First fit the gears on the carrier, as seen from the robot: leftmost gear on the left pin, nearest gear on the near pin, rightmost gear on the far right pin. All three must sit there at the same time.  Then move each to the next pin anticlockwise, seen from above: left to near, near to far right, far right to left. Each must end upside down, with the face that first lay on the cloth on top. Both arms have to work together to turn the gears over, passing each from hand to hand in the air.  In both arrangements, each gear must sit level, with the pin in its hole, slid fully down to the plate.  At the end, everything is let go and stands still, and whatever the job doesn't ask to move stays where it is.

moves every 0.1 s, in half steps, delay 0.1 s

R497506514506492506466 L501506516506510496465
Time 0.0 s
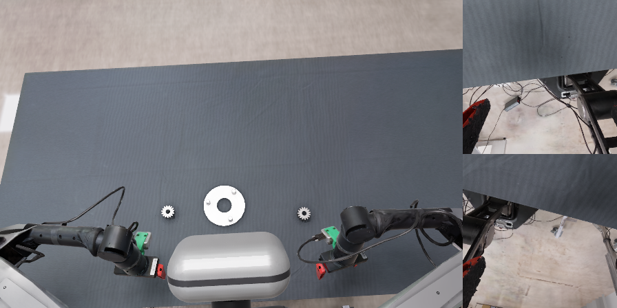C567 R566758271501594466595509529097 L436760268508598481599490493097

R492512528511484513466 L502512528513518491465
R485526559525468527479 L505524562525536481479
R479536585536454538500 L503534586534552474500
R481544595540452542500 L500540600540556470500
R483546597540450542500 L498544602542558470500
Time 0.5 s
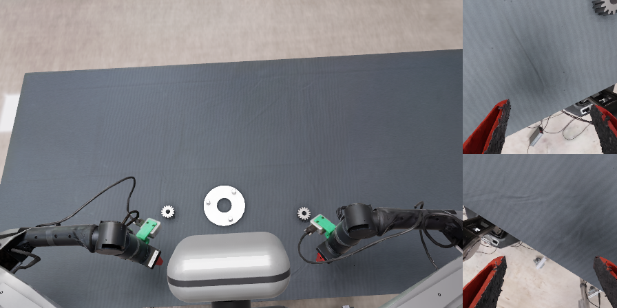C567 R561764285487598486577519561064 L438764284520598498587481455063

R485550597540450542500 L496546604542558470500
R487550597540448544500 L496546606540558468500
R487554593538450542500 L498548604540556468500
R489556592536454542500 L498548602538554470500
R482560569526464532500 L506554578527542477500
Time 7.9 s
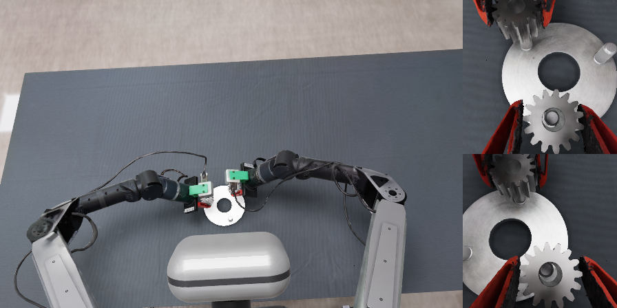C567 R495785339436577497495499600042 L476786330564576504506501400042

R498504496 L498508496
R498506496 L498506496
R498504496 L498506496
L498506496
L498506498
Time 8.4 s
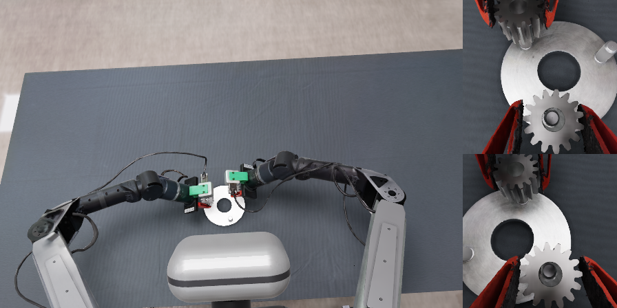C567 R495785338436577497494500600042 L476787330564576504506501400042

L498506498
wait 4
R500502500
R502504500
R500508500
R500512500
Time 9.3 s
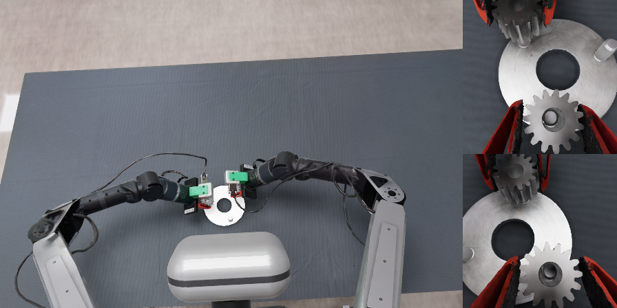C567 R495786338436577497494500600042 L476787329564577504506500400042

R500512500
R500510500
R500504500
hold
hold
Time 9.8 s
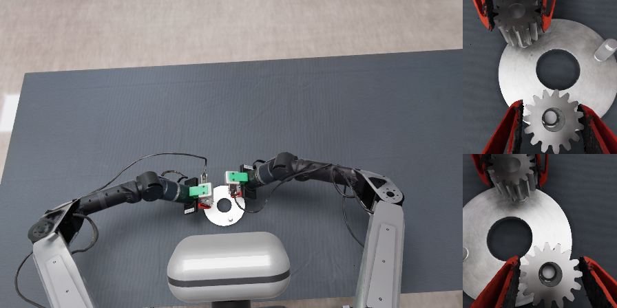C567 R495787339436577497495499600042 L476787329564577504506500400042

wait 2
R502506498 L500504500
R500512498 L500510500
R500522500 L500520500
R500528500 L502528500
R500526498 L502526498
R500518498 L502520498
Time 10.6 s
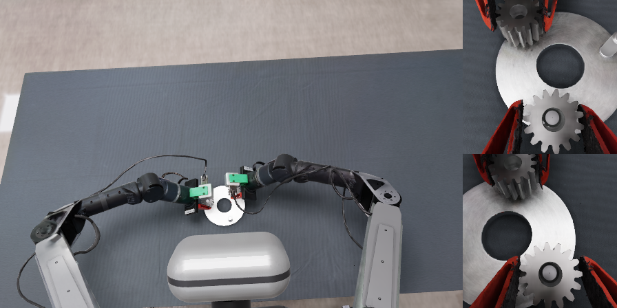C567 R495791339436577497494500600042 L476791330564576504506500400042

R500510500500500500522 L502508498500502500522
R500504500500500500522 L502504498500502500522
R500502500500500500516 L500502498500500502515
hold
hold
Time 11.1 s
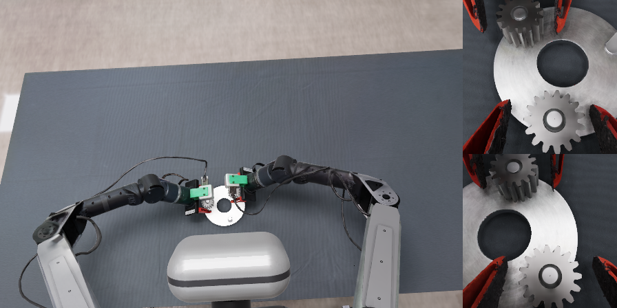C567 R495793338436577497494500600062 L476793330565576505506501400062

hold
hold
R504490502 L498490500
R506480504 L496480502
R520460509 L488456507
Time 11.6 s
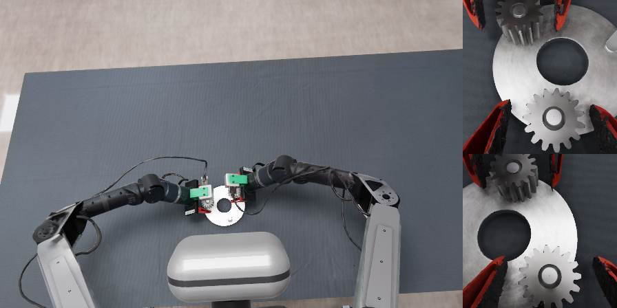C567 R495793339436576497495500600062 L475793330564577504506501400062

R531442512 L479438511
R565442516 L474438493
R591448513 L478448469
R592466511 L484470419
R580480510 L488488385
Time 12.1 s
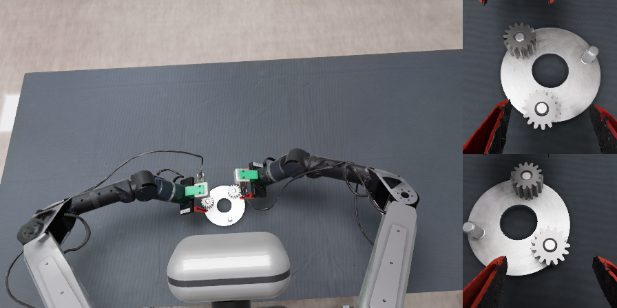C567 R504781338435576495493500600062 L473780326564576504506501400062

R548490507 L492500363
R524496503 L494508355
R508498502 L500518384
R504498500 L507528412
R504498500 L511532453
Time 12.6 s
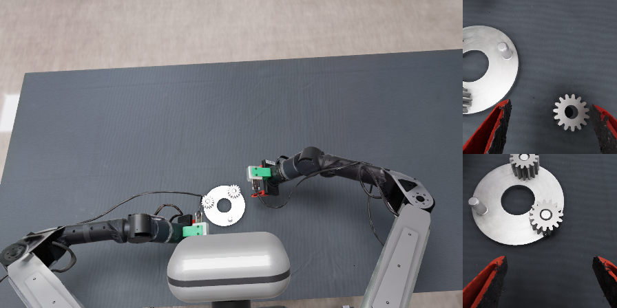C567 R512779340435576497495500600062 L474780297564577505506502400062

L511528477
L506516494
L504506498
hold
hold
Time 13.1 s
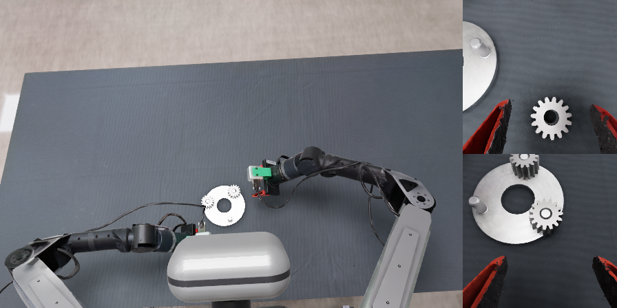C567 R512779340436576497495500600062 L475784293564577504505501400062

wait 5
L500510498498504500500
L500516498
L500528496498506498500
L502536494500510498500
L500540496
L504534496
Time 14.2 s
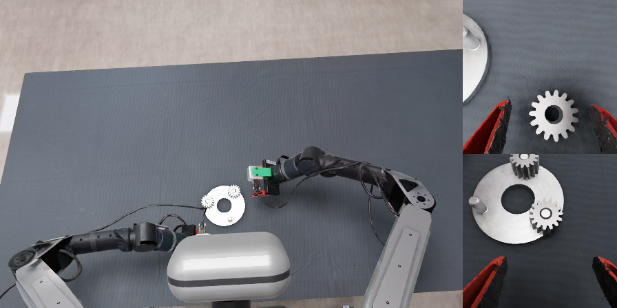C567 R512779340436576497495499600062 L475791293564577501501501400062

L504524496
L504516498
L502506500500500498464
L502500500500500498464
L502498500500502500478
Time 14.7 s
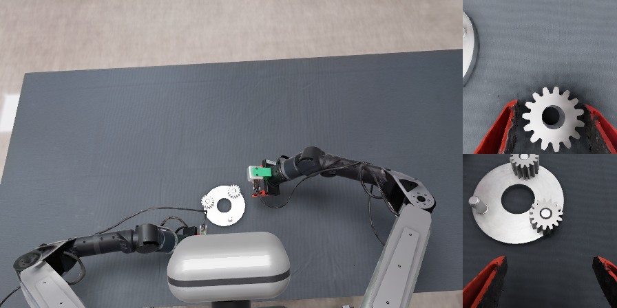C567 R512779340436576497495500600062 L475795292564576500501500400045

L500500500500502500486
L500500502502500500486
L500500502500500500486
L502498500
hold
L500488500
L500476500
L500450500
